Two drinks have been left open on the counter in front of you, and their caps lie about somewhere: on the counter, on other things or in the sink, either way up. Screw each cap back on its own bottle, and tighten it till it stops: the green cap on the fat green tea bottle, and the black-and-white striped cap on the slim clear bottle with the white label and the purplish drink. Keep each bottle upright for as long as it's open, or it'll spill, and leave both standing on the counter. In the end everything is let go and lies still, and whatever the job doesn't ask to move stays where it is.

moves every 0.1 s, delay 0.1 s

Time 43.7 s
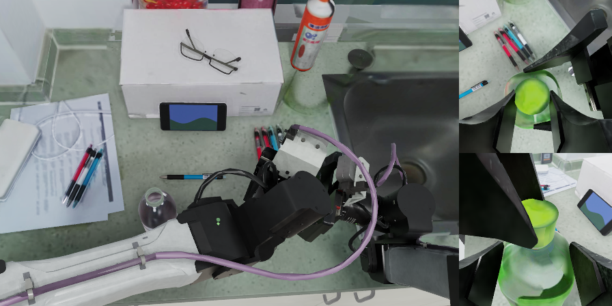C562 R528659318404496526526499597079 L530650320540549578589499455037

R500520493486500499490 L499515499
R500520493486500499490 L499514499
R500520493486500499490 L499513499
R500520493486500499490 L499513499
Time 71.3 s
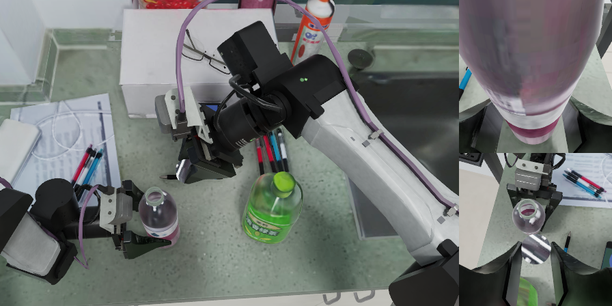C562 R487637317422558476469497595033 L481685311599508512512500401063

R499497488497497498490
R499497489497498498490
R499496489497498499490
R499496490497498499490
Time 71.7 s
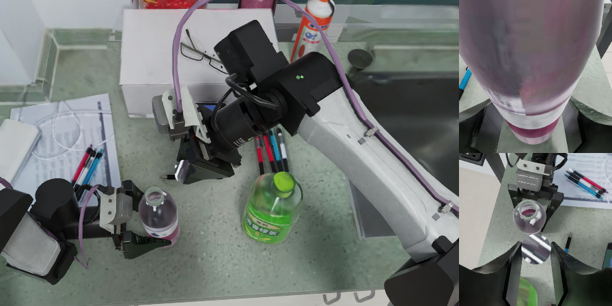C562 R486637316423558475467498595033 L481685311599508512512500401063

R499497491498498499490
R500499495
R500501497
hold
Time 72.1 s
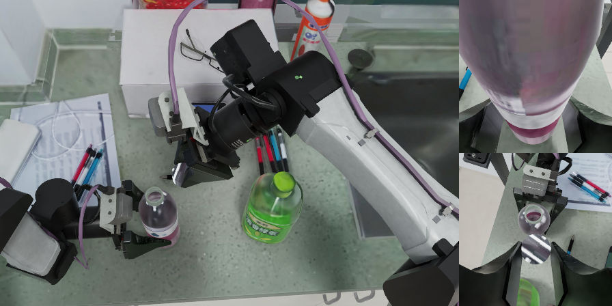C562 R486636314423558473466498594033 L481685311599508512512500401063

hold
hold
hold
R492500497500496500490
R485501493500492500490
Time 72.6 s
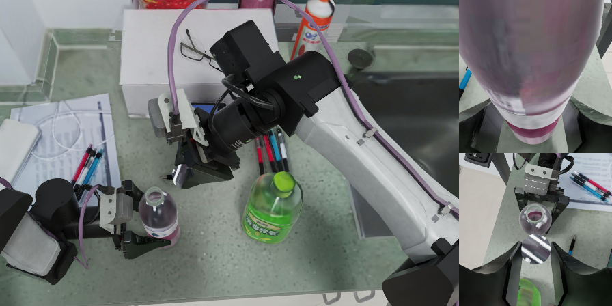C562 R486637314424558472466499594033 L481685311599508512512500401063

R480502490500490500490
R482504488499490499490
R488503490499492499490
R492503492499493500490
